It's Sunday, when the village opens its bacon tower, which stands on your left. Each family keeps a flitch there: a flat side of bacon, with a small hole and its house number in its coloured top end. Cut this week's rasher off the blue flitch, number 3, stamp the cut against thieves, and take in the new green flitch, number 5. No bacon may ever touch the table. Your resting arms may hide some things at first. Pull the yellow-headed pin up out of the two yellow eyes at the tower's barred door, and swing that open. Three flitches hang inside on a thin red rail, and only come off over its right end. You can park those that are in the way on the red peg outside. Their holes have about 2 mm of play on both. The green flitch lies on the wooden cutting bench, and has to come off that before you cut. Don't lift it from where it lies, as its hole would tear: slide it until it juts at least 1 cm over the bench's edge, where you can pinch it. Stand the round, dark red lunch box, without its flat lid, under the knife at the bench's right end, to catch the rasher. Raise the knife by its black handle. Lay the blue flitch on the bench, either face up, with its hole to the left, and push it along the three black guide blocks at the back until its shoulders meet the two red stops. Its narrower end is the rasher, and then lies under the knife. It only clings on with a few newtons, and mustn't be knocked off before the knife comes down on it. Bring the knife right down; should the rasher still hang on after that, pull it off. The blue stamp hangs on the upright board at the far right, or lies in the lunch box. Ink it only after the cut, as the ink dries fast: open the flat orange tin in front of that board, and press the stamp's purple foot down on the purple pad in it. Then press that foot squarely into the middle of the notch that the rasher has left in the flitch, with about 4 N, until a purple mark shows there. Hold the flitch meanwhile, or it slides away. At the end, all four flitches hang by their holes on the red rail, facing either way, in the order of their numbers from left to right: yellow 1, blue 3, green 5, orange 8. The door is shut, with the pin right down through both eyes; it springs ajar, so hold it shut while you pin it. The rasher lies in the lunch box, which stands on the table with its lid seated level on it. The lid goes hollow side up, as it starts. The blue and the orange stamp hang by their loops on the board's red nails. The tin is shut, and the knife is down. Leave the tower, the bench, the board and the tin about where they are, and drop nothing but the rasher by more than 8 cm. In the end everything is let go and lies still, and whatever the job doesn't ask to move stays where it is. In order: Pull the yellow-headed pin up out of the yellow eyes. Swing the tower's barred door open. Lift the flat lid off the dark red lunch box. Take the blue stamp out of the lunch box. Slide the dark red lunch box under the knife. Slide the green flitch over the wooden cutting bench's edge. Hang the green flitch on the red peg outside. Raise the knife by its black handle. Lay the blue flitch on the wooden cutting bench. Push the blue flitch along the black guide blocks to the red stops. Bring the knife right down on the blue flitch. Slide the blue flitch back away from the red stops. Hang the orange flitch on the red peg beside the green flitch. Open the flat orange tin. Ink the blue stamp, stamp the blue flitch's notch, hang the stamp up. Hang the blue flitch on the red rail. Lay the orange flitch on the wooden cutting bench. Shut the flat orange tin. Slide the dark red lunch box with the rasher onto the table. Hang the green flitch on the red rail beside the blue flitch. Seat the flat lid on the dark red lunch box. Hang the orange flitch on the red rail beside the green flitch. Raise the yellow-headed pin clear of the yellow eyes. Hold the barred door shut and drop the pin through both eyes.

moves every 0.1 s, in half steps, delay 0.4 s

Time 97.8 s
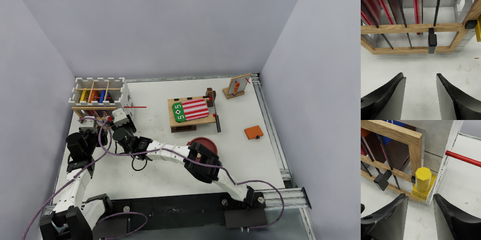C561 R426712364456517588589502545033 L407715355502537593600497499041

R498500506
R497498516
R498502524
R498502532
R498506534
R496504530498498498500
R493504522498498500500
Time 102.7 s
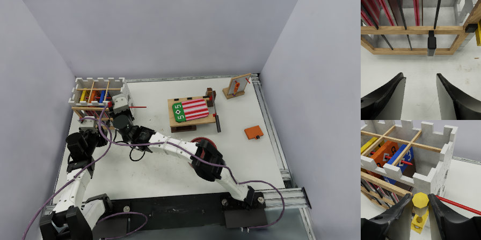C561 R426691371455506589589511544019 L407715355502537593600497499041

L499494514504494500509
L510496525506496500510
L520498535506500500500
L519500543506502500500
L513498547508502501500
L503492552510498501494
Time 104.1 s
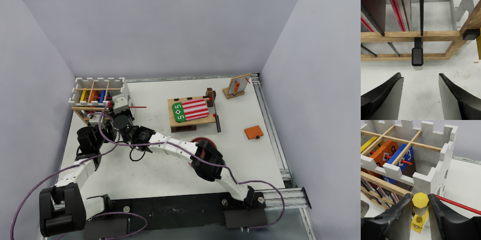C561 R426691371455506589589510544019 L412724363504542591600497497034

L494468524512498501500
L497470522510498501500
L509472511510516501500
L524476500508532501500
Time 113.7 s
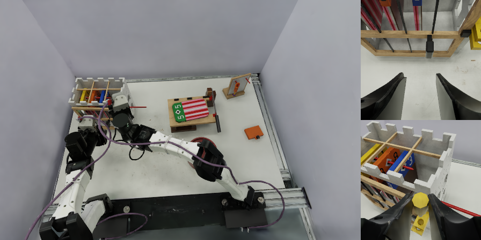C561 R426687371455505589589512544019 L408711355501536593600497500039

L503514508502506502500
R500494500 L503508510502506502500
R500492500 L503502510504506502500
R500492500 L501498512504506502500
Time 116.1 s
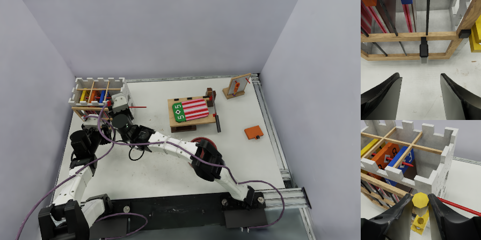C561 R425690371455506589589511544019 L412717359505537593600498495051

L495482542506494498500
L496476532508494499460
L494472526508494501460
L495470522508494501467
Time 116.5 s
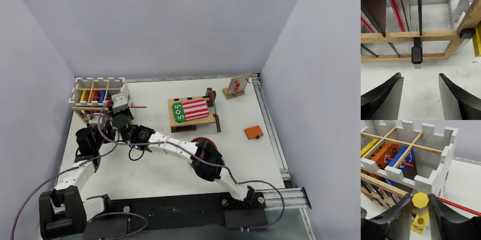C561 R425690371455506589589511544019 L412723363505540591600497495047

L499468522508496499489
L499468522508498499489
R500496500 L499470520508498499489
R500496500 L511472511506514498490
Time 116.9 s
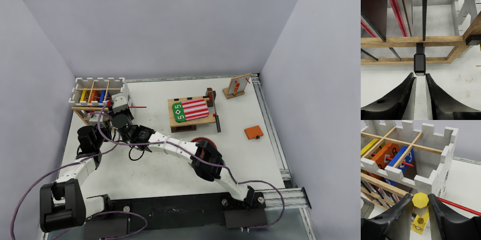C561 R425690371455507589589511544019 L412723364504540591600498497012

R500496500 L526476500506532498490
R500496500 L525478480506546498490
R500496500 L530480464508562499490
L526482446508570499490
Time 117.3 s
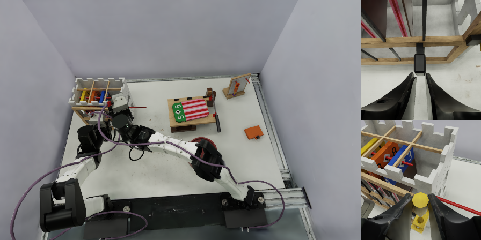C561 R425690371455507589589511544019 L412723365504541591600497497012

L522484433508572499490
L519486429508572499490
L515488427506570496490
L508486430506564496490
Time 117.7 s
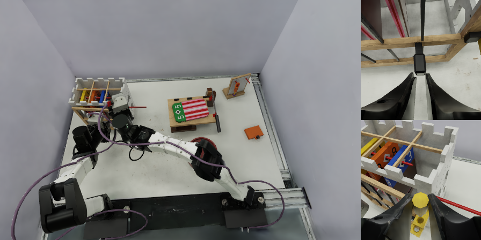C561 R425690371455507589589511544019 L411723361518542589598496482012

L506486436506560494490
L497478460508542493490
L485470483510526493490
R498502500 L493470492510516493519
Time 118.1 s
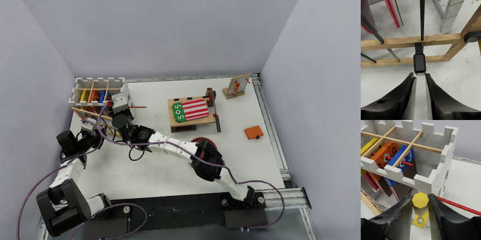C561 R425690371455507589589511544019 L407723353538542582591497459012

R498510500 L498470498510512493519
R494522502500500498490 L507472478508512493518
R494536502498500494490 L523492449499516488500
R492548503497500492490 L506488440493502488500
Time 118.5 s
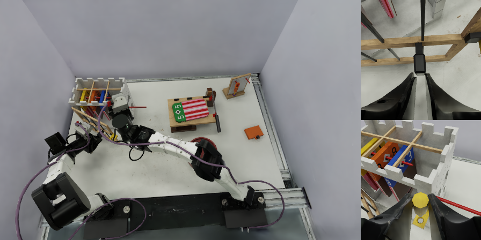C561 R425690371455507589589511544019 L403723349549543576585496448012

R492558503497500490490 L490476439489490485500
R490564505495500490490 L483462455487476487495
R490568503495500488490 L480456469483468489495
R490568505495500488490 L493464478477462488491
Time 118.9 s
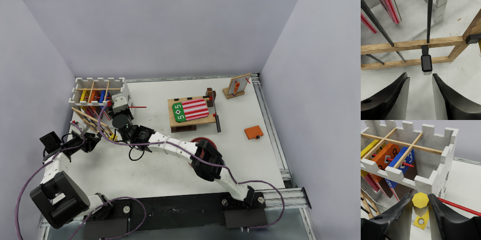C561 R425690371455506589589512544019 L401720348550541577584499446030

R490568503495500488490 L499472480469454486495
R490568505495500488490 L505476480465450486492
R490568505495500488490 L507474482465448488495
R490568505495500488490 L503472480465446490492
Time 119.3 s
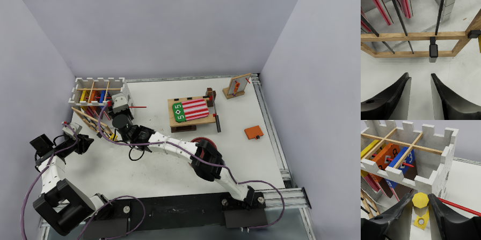C561 R425690371455506589589512544019 L395712346539542582590500457024

R490568503495500488490 L499476478463442490495
R490562503495500490490 L498476476460440491493
R496540502497500492490 L496478474460438491500
R500512500 L496476470458438493495
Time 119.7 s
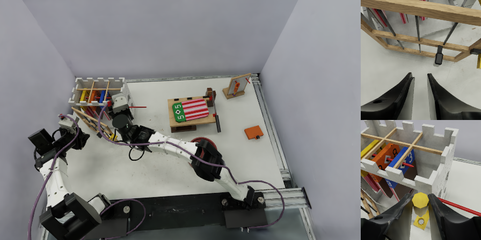C561 R425691371455506589589511544019 L395703347521549585597498477015

R502492500 L496480468456438495500
R502488498 L508488476450450495496
R502488498 L519500483444460492500
R502488498 L528514498441474490500
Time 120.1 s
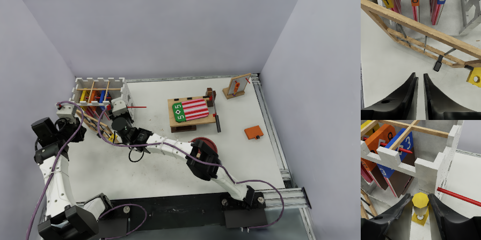C561 R424700372456511589590508544019 L396693349501557582600497501005

R502486500 L536522506437484490500
R502486500 L536528508437490490500
R502486500 L536530508438494492500
R500486500 L525532512454496493500
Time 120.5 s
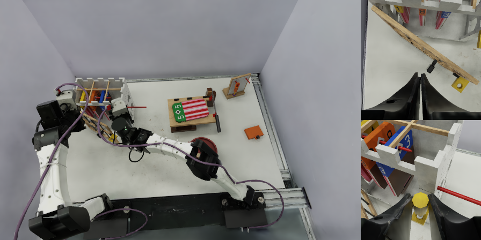C561 R424701372456511589590507544019 L400684355489568572598497517000

R500486500 L517532521470496496500
R500486500 L509530521482496499500
R500486500 L503540514488498501500
R500486500 L502550506490498501500
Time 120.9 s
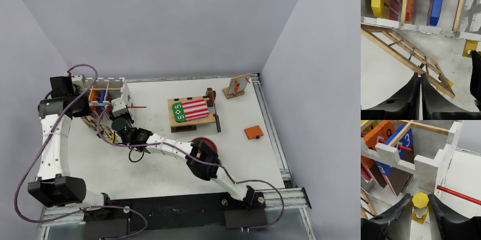C561 R424701372456512589590507544019 L406684366492581558598497518000

R500486500 L500556502492498501500
R500486500 L498554496492498501500
R500488500 L499550484488498501500
R502490500 L498542476486498499500
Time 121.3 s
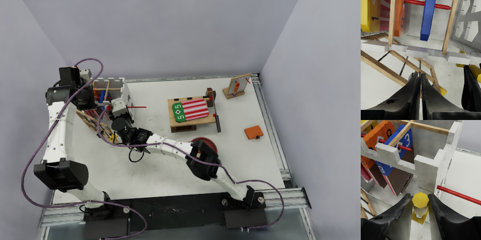C561 R424701372456512589590507544019 L407686372492583556598497518000

R502492500 L498542468484498499500
R502494500 L498542464484498499500
R502494498 L498542462482498499500
R502494498 L498536462484498499500
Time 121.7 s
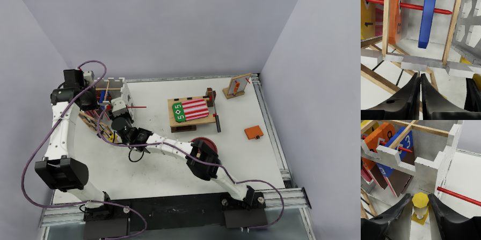C561 R424700372456511589590507544019 L407691373492583555598497518000

R502494500 L498532462486498499500
R502496500 L498532462484498499500
L498524464486498501500
R500504500 L498516468490498501500
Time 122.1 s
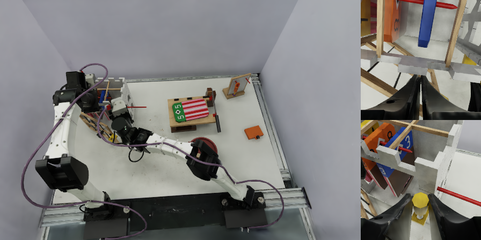C561 R424700372456511589590507544019 L408695372493585552598497518000

R500506500 L498516468490498501500
R500506500 L498514468490498501500
R500506500 L498514468490498499500
R500506500 L498510470492498499500
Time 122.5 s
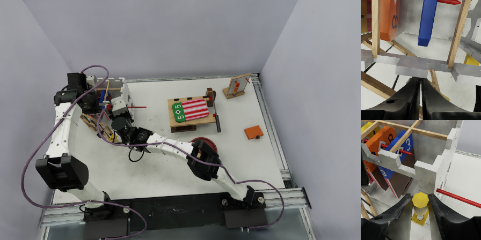C561 R424698372456510589590508544019 L408697371493586551598497518000

R498506500 L498504476494500500500
R500506500 L497500480
R500506500 L499500488
R500506500 L499504492
R500506500 L500506496
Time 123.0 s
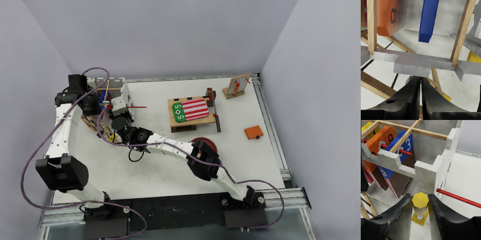C561 R424698372456510589590508544019 L408699369493587548598498519000

R500506500 L498506498
R500506500
R500504500
R500504500
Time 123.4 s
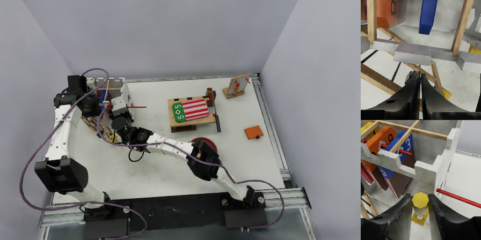C561 R424698372456510589590508544019 L408698367493588547598498519000

R500504500
R500504498
R500504500
hold
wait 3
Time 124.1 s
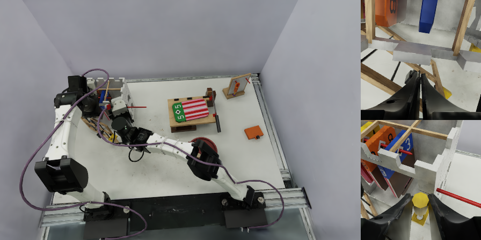C561 R424699372456511589590507544019 L408698367493588547598498519000

R498502500 L494500496504498500500
R498506500 L489498489506496500500
R496512500 L474498464510488503500
R496518502500500498490 L461492445514482503500
R496520502 L463488450512482503500
R496528502498500496490 L457488449512480503500
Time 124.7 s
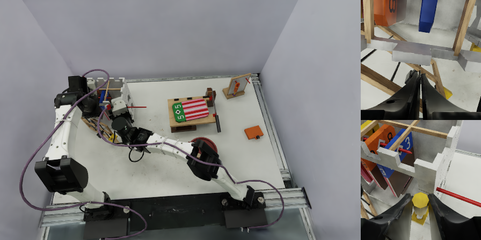C561 R424699371456511589590507544019 L408700366493589546598498518000

R494538502 L453496453510480503500
R494540504496500494490 L457508457506482502500
R494540504498500494490 L447502455506478502500
R494538504498500494490 L439494458508476503500
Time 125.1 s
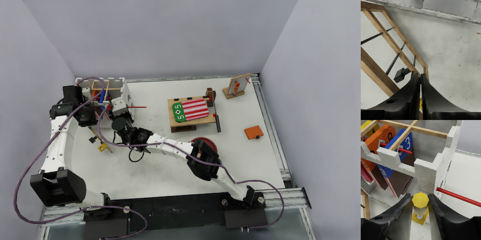C561 R424699372456510589590508544019 L404700357490587549597498524000

R494538502498500494490 L448494469508480503500
R494538504498500494490 L438492470508476505500
R494538504496500494490 L434492474510476505500
R494538504498500494490 L441494480510478505500
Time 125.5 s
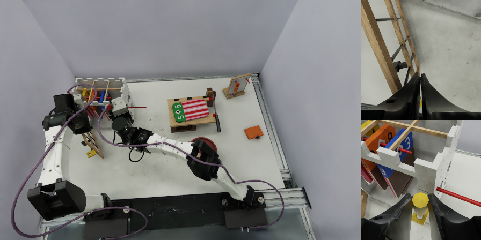C561 R424699372456510589590508544019 L397702349485586548594498534000

R494534502 L429492481510476507500
R496522502 L425488489512476507500
R500506502 L434488496510480507500
R500494500 L428490499510480507500
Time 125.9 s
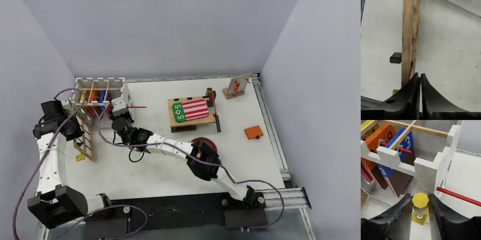C561 R424701372456511589590507544019 L387702343478585547589498546000

R500490500 L430492505510482507500
R500490500 L437494510508486506500
R502492500 L443496512506486504500
R502490500 L453496515504490504500
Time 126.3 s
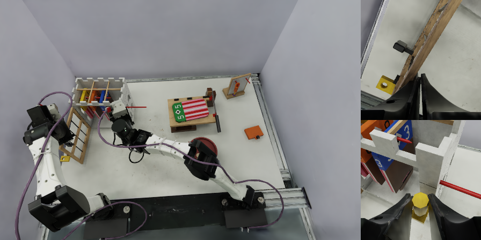C561 R424705372456513589590505544019 L379701340472584547584498555000

R502492500 L473492508504488504500
R502492500 L488488501506486504500
R500492500 L500484500506486504500
R502492500 L508484499506490504500
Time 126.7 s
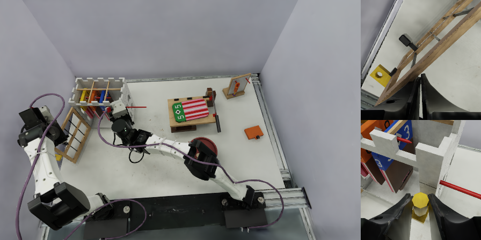C561 R424705372456513589590505544019 L372702339469584545580498560000

R502494500 L512486499506494504500
R502494500 L518490499506498502500
R500494500 L518492501
R500494498 L518494501504500502500
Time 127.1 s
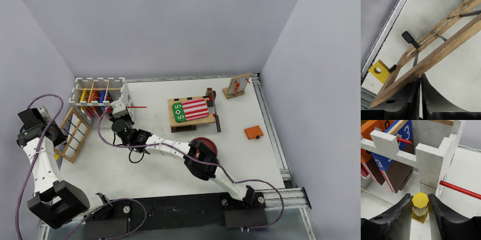C561 R424705372456513589590505544019 L371702338466583543577498564000

R500494500 L518494501
R502494500 L512494501
R502494500 L506494502
R500494500 L500494502
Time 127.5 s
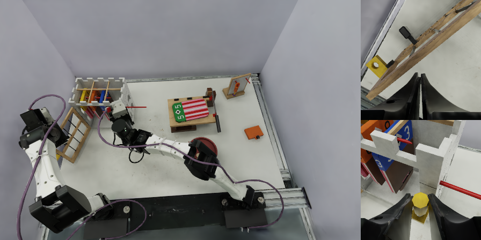C561 R424705372456513589590505544019 L374701337466583545578498563000

R500494500 L500496502
R500494500 L500496502
R502494500 L500496502
R500494500
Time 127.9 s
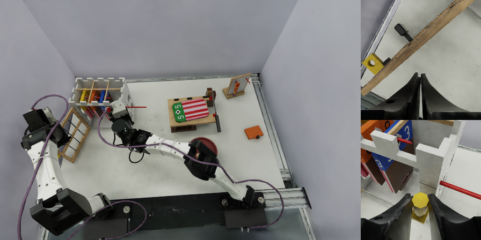C561 R424705372456513589590505544019 L376701337466582546579499562000

R502496500
R500496500
R500496500
R500496500
R502496500
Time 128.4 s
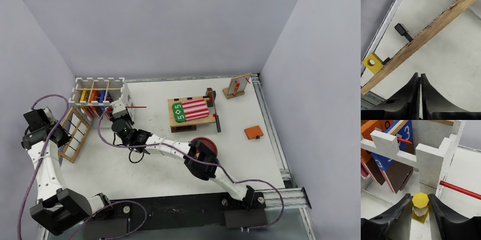C561 R424705372456513589590505544019 L376701337465582545578498563000

R502496500
R500496500
R500500500
R500504500498500500490
R498514500498500498490
R498524500
R496528500496500496490
R498532502
R498530502496500496514
R498530502496500496513
R496532500496500496513
R496530500
R496530500
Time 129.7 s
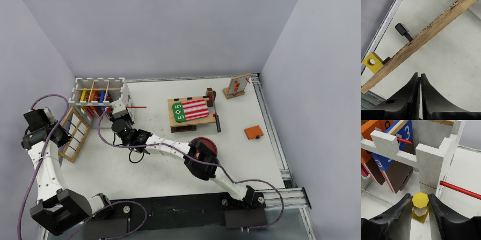C561 R424705372456513589590505544019 L376701337465582545577498563000

R498530502
R496530500
R503522492498502496500
R509512483498504498500
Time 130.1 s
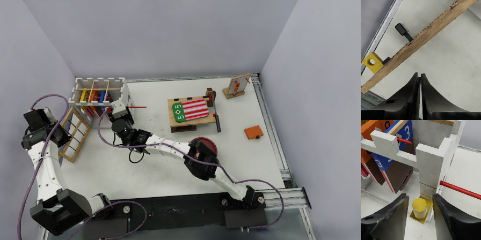C561 R424705372456513589590505544031 L376701337465582545577498563000

R531514462490502493500
R548520439483498489500
R546504437482496493500
R562488438479496491500
R573494449475496488500
R589506452469494484500
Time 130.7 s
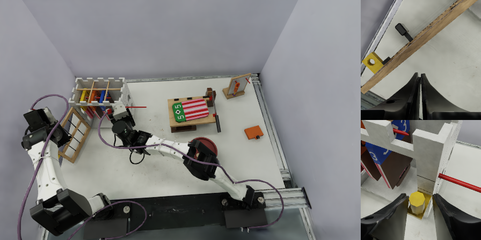C561 R426711370457517589590503543032 L376701337465582545577498563000

R595502456467494486500
R599496460467494488500
R606498471467496488500
R585500479475498490500
